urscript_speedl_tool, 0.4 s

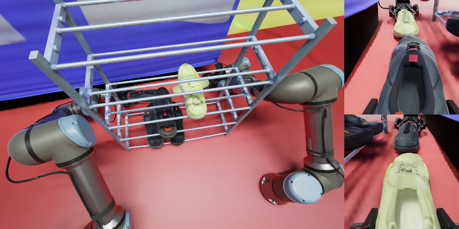R 189 903 642, -88 40 -25, -27 1 96, 76. L -232 908 552, 90 40 16, 18 0 -98, 85. Camera 928, 0 90 43, 100 0 0

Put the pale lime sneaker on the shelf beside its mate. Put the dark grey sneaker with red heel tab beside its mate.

speedl(in_tool([0.000, 0.000, 0.000, 0.00, 0.00, 0.00]), a=5) # right
rq_move(149) # right
speedl(in_tool([0.004, 0.010, -0.003, 0.01, 0.00, -0.01]), a=5) # left
rq_move(124) # left
